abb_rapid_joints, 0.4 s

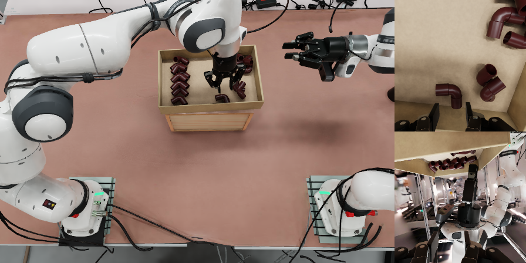R joints 0 -9 1 -143 91 91 53, 430 -244 405, 0 100 -1, -99 0 14, 40. L joints -23 32 -39 -80 6 103 -73, 361 -51 290, -21 -8 -97, 23 -97 3, 41. Camera -55 34 1047, 32 2 -95, -1 -100 -2
T_ROB_R: MoveAbsJ [0.1,-9.2,0.7,-143.0,90.5,90.6,53.2], vmax, fine, tool0;
T_ROB_R: g_MoveTo 40.1;
T_ROB_L: MoveAbsJ [-23.1,32.2,-39.2,-79.6,6.4,102.9,-73.5], vmax, fine, tool0;
T_ROB_L: g_MoveTo 41.3;

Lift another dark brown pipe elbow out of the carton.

T_ROB_R: MoveAbsJ [0.1,-9.2,0.7,-143.3,90.7,90.5,101.4], vmax, fine, tool0;
T_ROB_R: g_MoveTo 40.3;
T_ROB_L: MoveAbsJ [-24.2,32.7,-39.4,-77.9,6.3,101.0,-73.9], vmax, fine, tool0;
T_ROB_L: g_MoveTo 41.2;
